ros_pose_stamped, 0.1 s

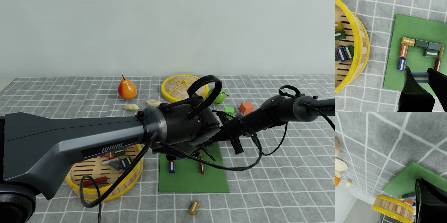R 382 -130 19, 10 60 -79, -89 -30 -34, 0. L 288 -7 86, 31 6 -95, 15 -99 -2, 30. Camera 4 27 507, 73 -1 -68, -1 -100 0
right_pose: {position: {x: 0.3819, y: -0.1301, z: 0.0193}, orientation: {x: -0.796, y: 0.512, z: 0.128, w: 0.295}}
right_gripper: {position: 0.0000}
left_pose: {position: {x: 0.2878, y: -0.0073, z: 0.0862}, orientation: {x: -0.985, y: -0.074, z: -0.157, w: 0.020}}
left_gripper: {position: 0.0303}

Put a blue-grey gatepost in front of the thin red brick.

right_pose: {position: {x: 0.3809, y: -0.1308, z: 0.0173}, orientation: {x: -0.798, y: 0.512, z: 0.128, w: 0.292}}
left_pose: {position: {x: 0.2779, y: -0.0340, z: 0.0740}, orientation: {x: -0.985, y: -0.041, z: -0.165, w: 0.015}}
left_gripper: {position: 0.0247}
